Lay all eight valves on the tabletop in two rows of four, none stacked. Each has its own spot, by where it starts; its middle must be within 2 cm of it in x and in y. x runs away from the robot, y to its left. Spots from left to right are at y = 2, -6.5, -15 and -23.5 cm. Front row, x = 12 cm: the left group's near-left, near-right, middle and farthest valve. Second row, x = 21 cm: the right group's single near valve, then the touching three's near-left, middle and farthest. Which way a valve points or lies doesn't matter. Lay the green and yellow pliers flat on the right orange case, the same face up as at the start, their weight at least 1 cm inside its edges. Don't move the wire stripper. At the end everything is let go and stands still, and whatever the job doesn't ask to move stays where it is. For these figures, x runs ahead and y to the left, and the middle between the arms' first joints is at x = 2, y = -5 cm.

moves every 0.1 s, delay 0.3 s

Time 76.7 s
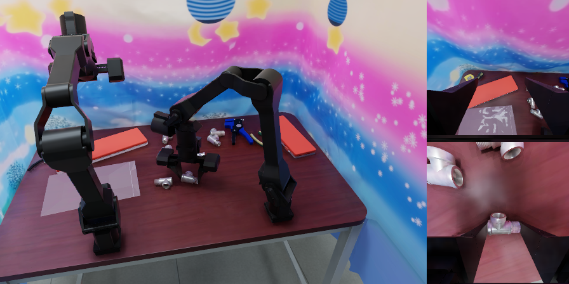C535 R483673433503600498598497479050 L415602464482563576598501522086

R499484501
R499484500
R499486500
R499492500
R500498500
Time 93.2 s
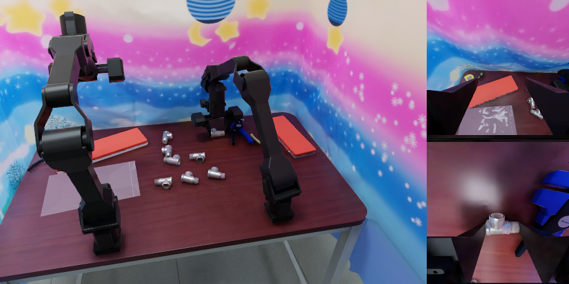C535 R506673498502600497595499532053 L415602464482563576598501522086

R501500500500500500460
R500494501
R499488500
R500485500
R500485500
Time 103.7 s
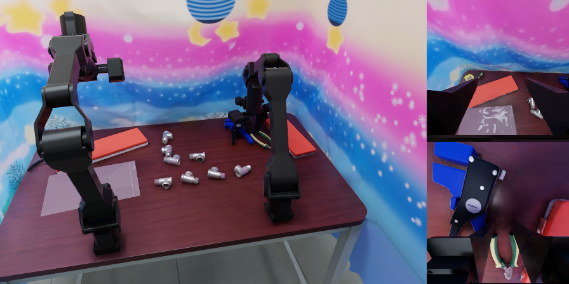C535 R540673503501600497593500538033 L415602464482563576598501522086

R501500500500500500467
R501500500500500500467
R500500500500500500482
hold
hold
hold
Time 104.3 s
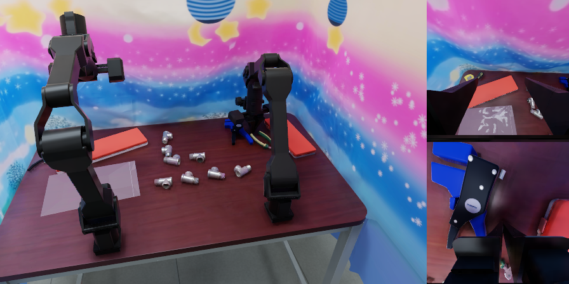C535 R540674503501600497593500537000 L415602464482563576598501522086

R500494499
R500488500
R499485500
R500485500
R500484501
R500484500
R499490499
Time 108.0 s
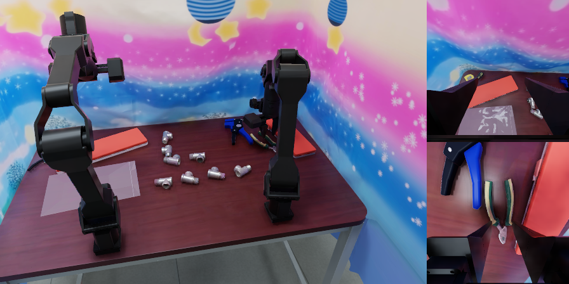C535 R552665482501600497591500542036 L415602464482563576598501522086

R503500494
R503500495501499500500
R503500496
R502500496
R502500496
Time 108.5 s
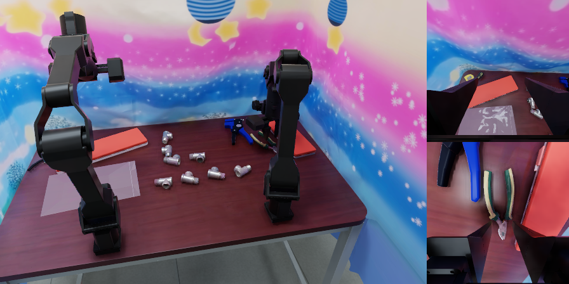C535 R554664479501600497591500542036 L415602464482563576598501522086

R502500496
R503500496
R502500496
R502500496500499500500
R502500496
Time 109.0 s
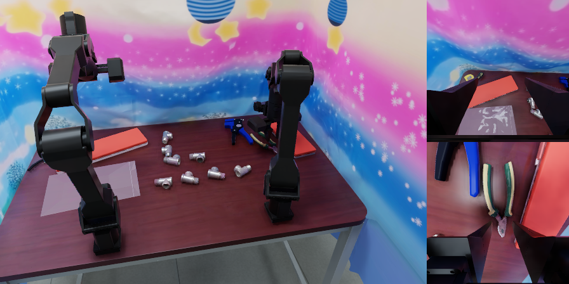C535 R555665477501600497590500543036 L415602464482563576598501522086

R502499496
R502500496
R502500497
hold
hold
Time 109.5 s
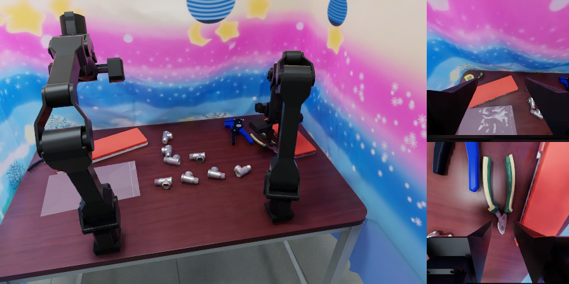C535 R556665475501600497590500543036 L415602464482563576598501522086

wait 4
R500503500
R500507500
R500508499
R501508500
R501506500
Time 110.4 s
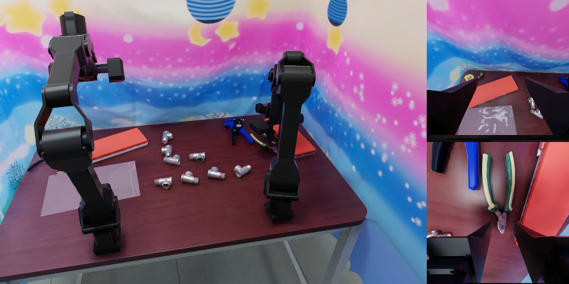C535 R556665474501600498590500544036 L415602464482563576598501522086

R500505500
R500506500
R500505501
R500505500
R500505500
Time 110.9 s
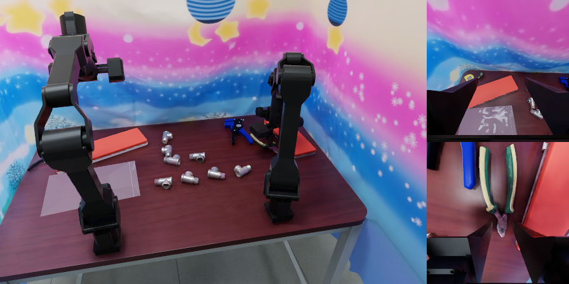C535 R557668474501600498590500544036 L415602464482563576598501522086

R500504500
R500504500
R501505499
R500505499
R500504500
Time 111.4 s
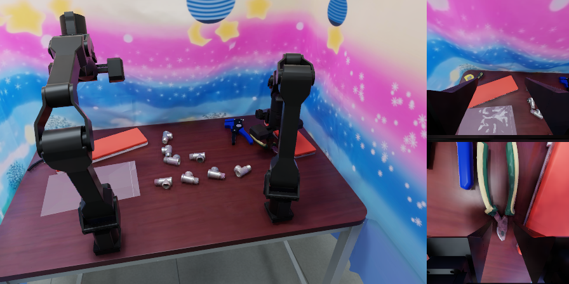C535 R557671474501600498590500544036 L415602464482563576598501522086

R500504500
R500504499
R500502499
hold
hold
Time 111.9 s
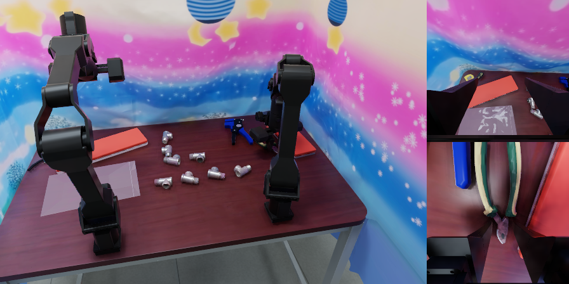C535 R557673474501600498590500544036 L415602464482563576598501522086

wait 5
R500500500500499500464
R500500500500499500464
R500500501500500500477
R500500500499500500479
R500500501500500500479
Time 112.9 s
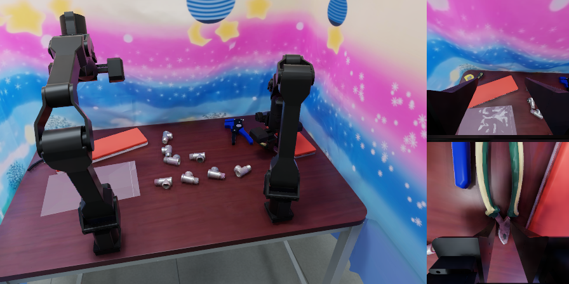C535 R557673474501600498590500544023 L415602464482563576598501522086

R500501501500500500479
R500494499
R500488500
R500484501
R500484501
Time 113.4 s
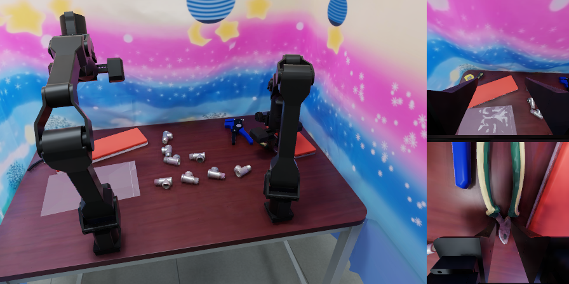C535 R557673474501600497590500544023 L415602464482563576598501522086

R500484501
R500484501
R500489501
R500495501
hold
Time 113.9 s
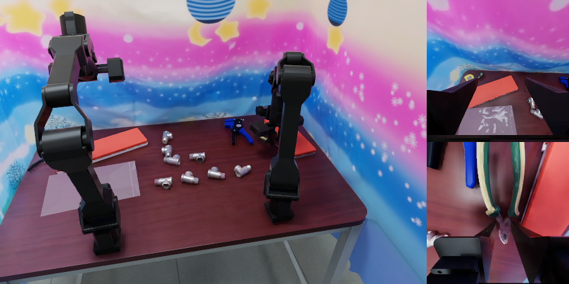C535 R557666474501600497590501544023 L415602464482563576598501522086

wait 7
R510499508500504500490
R532500524500515500490
R551501535500522500490
R546503528500520500490
R522502513500509500490
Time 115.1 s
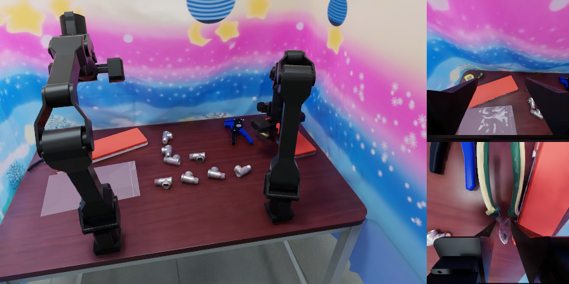C535 R560664477501600497591500540023 L415602464482563576598501522086

R504501503
hold
hold
hold
R500502500
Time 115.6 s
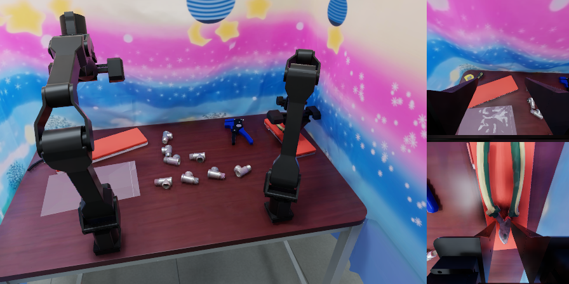C535 R573665485501600496598500520023 L415602464482563576598501522086

R500504500
R499505499
R500505500
R500504500
R499505500
R499504500
R500502500
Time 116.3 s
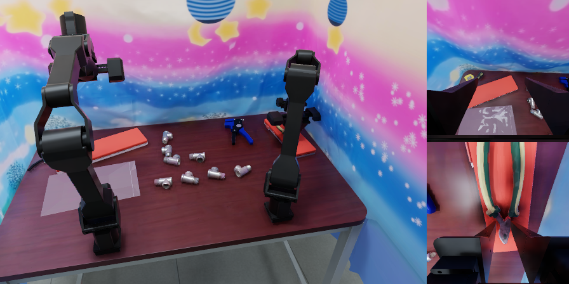C535 R573667486501600496598500520023 L415602464482563576598501522086

hold
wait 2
R499500499500500500517
R500500499500500500517
R500494499500500500516
R500487500
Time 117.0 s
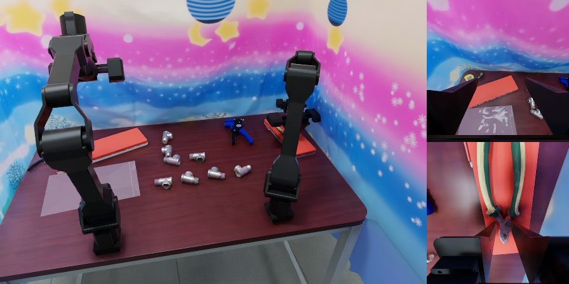C535 R573668486501600497598500520023 L415602464482563576598501522086

R499484501
R499485500
R500489501
R500495501
hold
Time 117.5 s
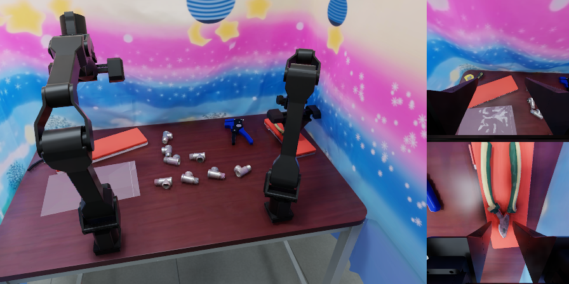C535 R573663485501600496598500521037 L415602464482563576598501522086

hold
hold
R500496500502501499500
R499484499506504499500
R498468498512508497500
R497456494517511496500
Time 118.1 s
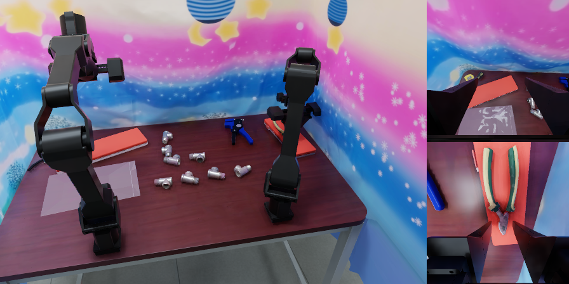C535 R573661486501600497598499520037 L415602464482563576598501522086

R495450490520513496500
R493448486522513498500
R493452484522513499500
R493459483519512500500
R495469485515509500500
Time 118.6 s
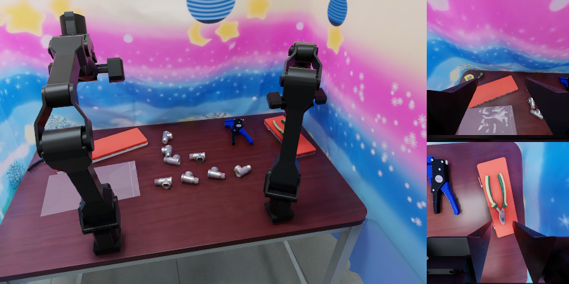C535 R571643483508597522600491503037 L415602464482563576598501522086

R497482490510505500500
R499493496504502500500
hold
hold
hold
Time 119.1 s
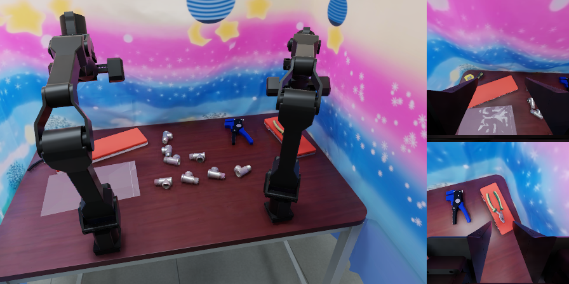C535 R568627477514588545599492486037 L415602464482563576598501522086

hold
L504505503498501499500
L514519509492505498500
L528538516485509496500
L544556519478513496500
L556569515473515496500
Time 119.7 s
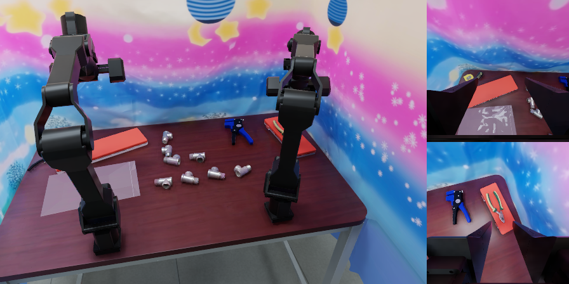C535 R568626477514588545599492486037 L417603465484564575598500521086

L564575506469517498500
L567578495467518501500
L565574485468517504500
L557568476471515505500
L546556473475514506500
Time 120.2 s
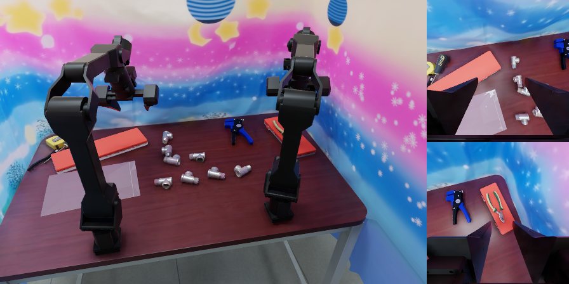C535 R568626477514588545599492486037 L443634470503591542600498496086

L533542476481511506500
L519524484489506504500
L507509493496502501500
L501502499
hold
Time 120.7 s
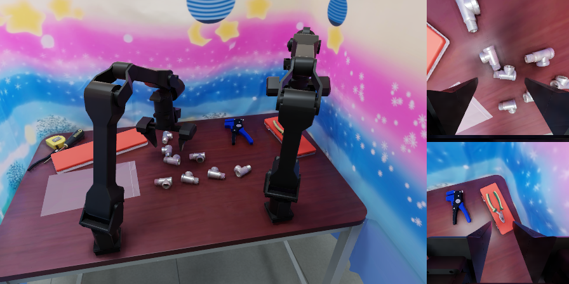C535 R568626477514588545599492486037 L466662458500600499596500472086

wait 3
L499504500500502500483
L501508499500504500483
L501510498500504501493
L501509499500504501509
L501507499500503500500
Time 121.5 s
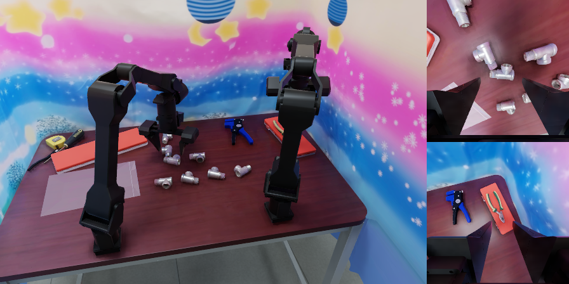C535 R568626477514588545599492486037 L467665457499600498595500469060

L502505500
L501505499
L500506499
L500505500
L500505500
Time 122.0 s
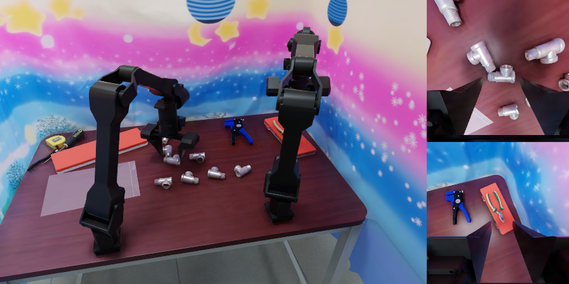C535 R568626477514588545599492486037 L468668457498600498594501466068

L500505500
L500505500
L500504500
L500505500
L500505500
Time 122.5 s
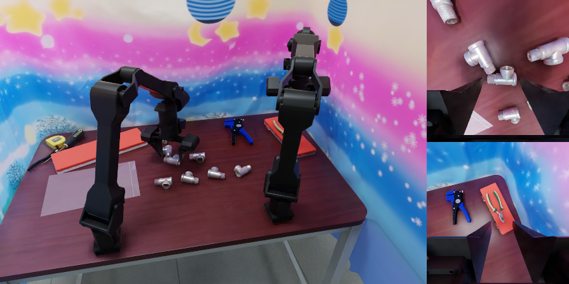C535 R568626477514588545599492486037 L468671457498600498594501466068

L500505500
L500505500
L500505499
L500504499
L499502500
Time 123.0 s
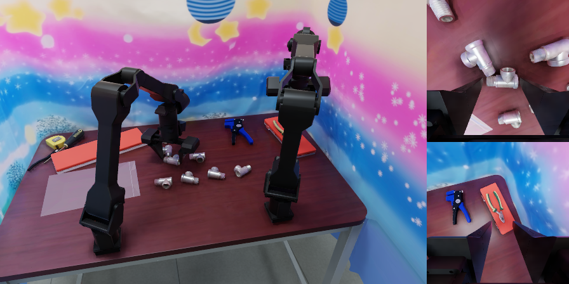C535 R568626477514588545599492486037 L468673457498600498594501466068

hold
hold
hold
L500501500500501500460
L500500500500501500460
L500500500500500500460
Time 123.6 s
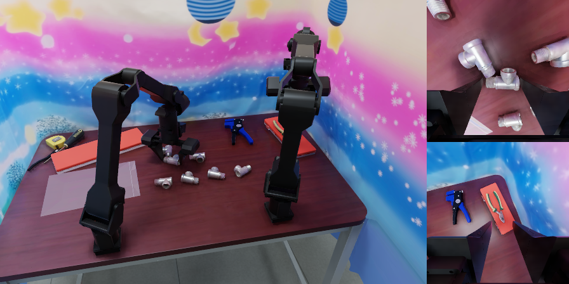C535 R568626477514588545599492486037 L468674456498600498594501466068

L500500500500500500460
L500501499499500500460
L500501500499500500460
L501494500
L500488500
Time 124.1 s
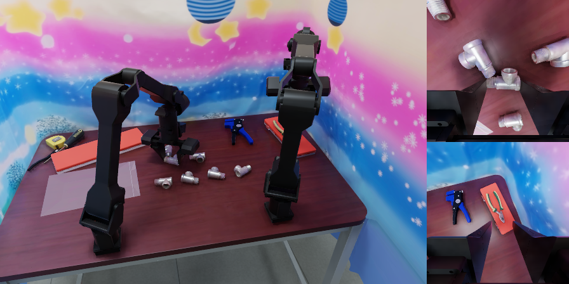C535 R568626477514588545599492486037 L467674457498600498594501465050

L500484500
L500483501
L499484500
L500487500
L500493500
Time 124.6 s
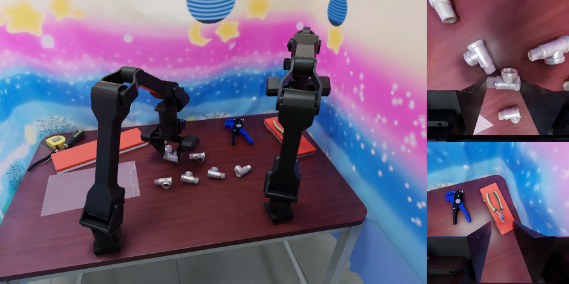C535 R568626477514588545599492486037 L467670456498600497594501465050

L500497501
hold
hold
hold
L502499494
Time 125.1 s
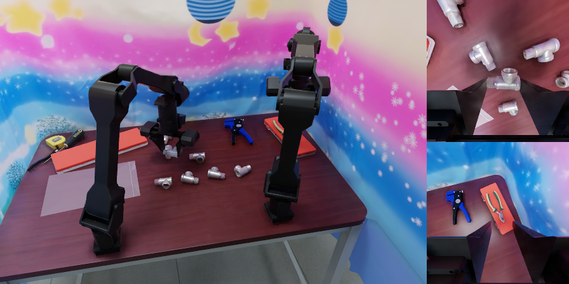C535 R568626477514588545599492486037 L468666457498600497594501465050

L508497478
L514495458500499500490
L515495441500498500490
L511499430500497500490
L504503426
L496508429500498500490
L491511439500497500490
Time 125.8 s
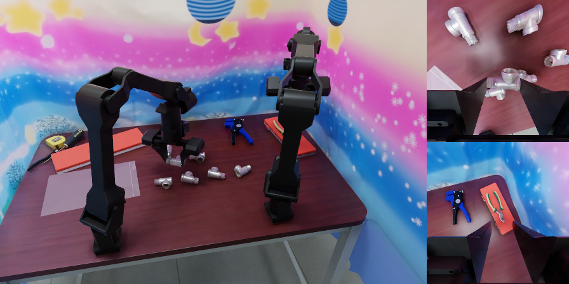C535 R568626477514588545599492486037 L472663438498600497594501467050

L489512454
L491509472
L496504489
L499501498
L500500500
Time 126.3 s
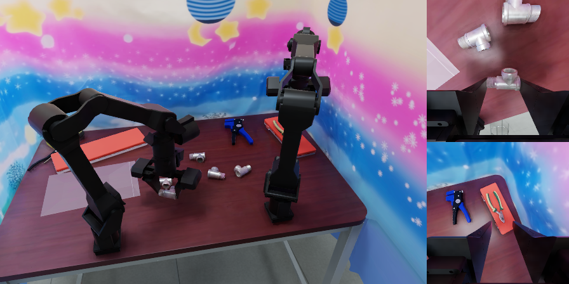C535 R568626477514588545599492486037 L470667409498600498596502470050

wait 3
L500502500
L500505500
L500506500
L500505500
L500505499
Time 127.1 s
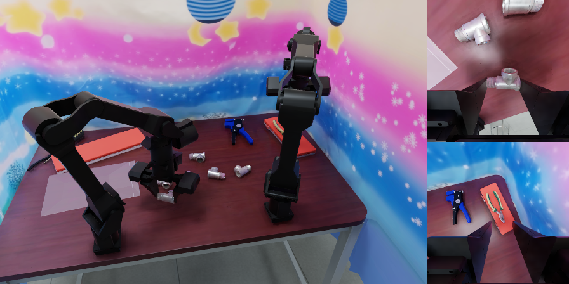C535 R568626477514588545599492486037 L469668407498600498595501470050

L500505500
L500505500
L500505500
L500504500
L500505500
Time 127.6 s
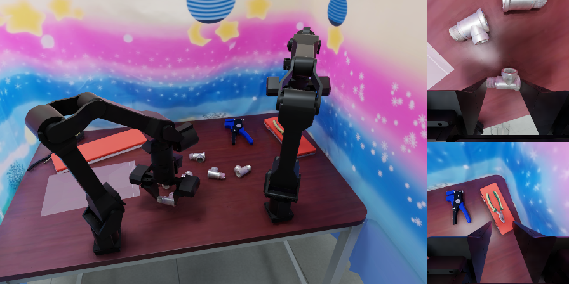C535 R568626477514588545599492486037 L469671407498600498595501470050

L500505500
L500505500
L500505500
L499504500
hold
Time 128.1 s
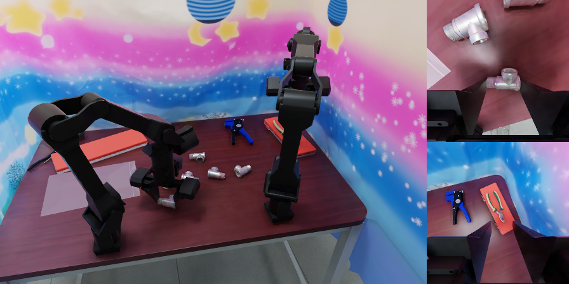C535 R568626477514588545599492486037 L469673407498600498595501470050

hold
hold
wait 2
L500499500500500500520
L500499499500500500521
L500493500500500500520
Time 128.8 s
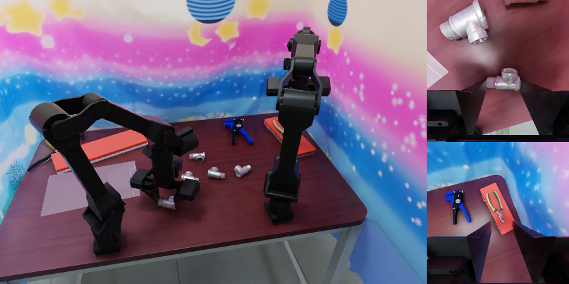C535 R568626477514588545599492485037 L469674407498600498596501470050

L501487500
L501484501
L500484501
L500487500
L500493500
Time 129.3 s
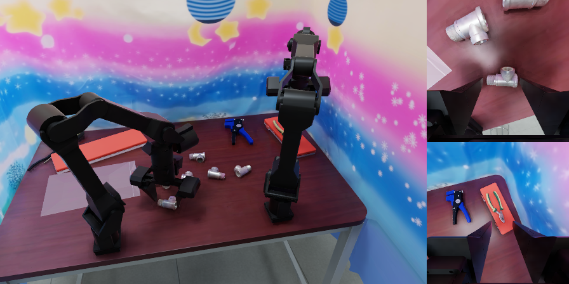C535 R568626477514588545599492485037 L469671407498600498595501470068

L500498500
hold
hold
L502499502
L506496508500498500500
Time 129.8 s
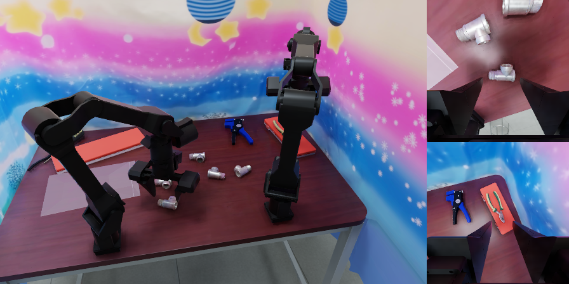C535 R568626477514588545599492485037 L469667407498600498596501471068

L512492517500497500500
L516488527500496500500
L520487535500495500500
L522489541500494500500
L523490546500493500500
L521493550500493500500
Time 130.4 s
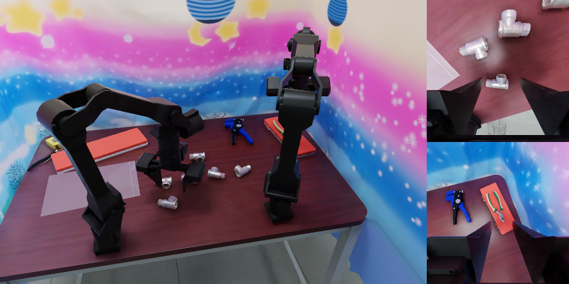C535 R568626477514588545599492485037 L475663415498600498597501475068

L520497552500492500500
L517501553500493500500
L513504551500493500500
L510506547500494500500
L507508541500494500500
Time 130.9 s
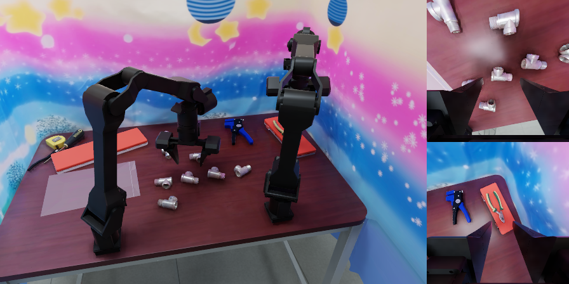C535 R568626477514588545599492485037 L485661440498600497599501487068

L505509533500495500500
L502508524500497500500
L501505514
L501502507
hold
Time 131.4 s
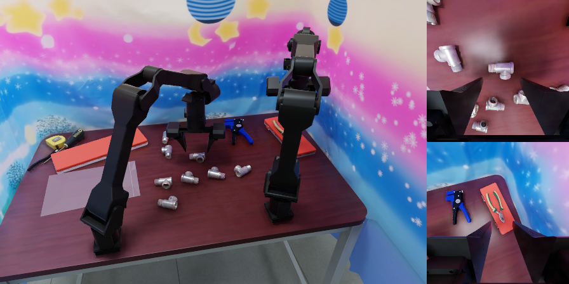C535 R568626477514588545599492485037 L489665460499600497600501497068

hold
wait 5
L500503500
L499506500
L499508500
L500507500
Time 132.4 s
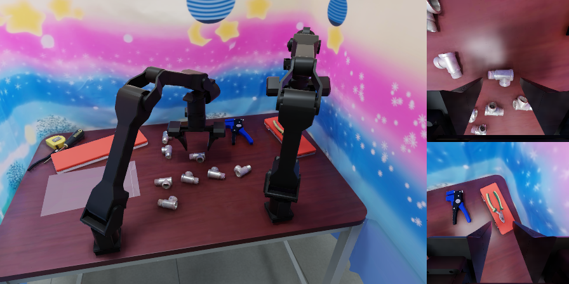C535 R568626477514588545599492485037 L489666463498600497600501498068

L500507500
L500506500
L501505500
L500504500
L500505499
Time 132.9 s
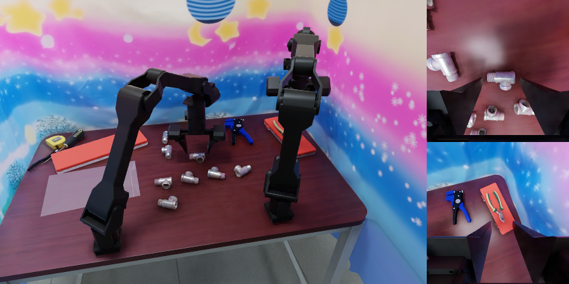C535 R568626477514588545599492485037 L489669463499600497600501497068

L500506499
L500505500
L500505500
L501505500
L500506499
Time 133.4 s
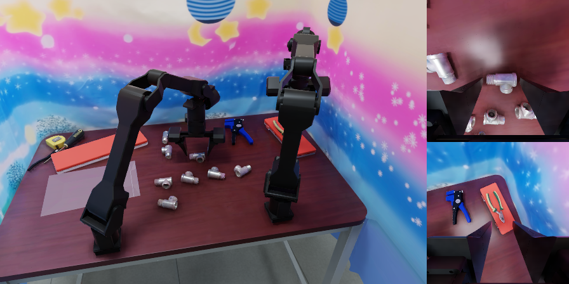C535 R568626477514588545599492485037 L489671463499600497600501497068

L500505499
L500504500
L500502500
hold
hold
